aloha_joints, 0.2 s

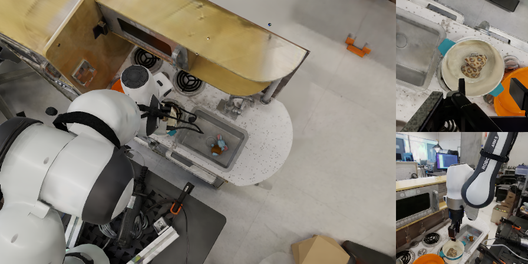R joints 1 37 9 -127 -23 164 2, 506 122 180, -1 -1 -100, -45 89 0, 59. Camera 321 -181 1300, 19 12 -97, 54 -84 0
[0.026, 0.654, 0.155, -2.224, -0.398, 2.859, 0.041, 0.67]

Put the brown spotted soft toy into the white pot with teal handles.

done
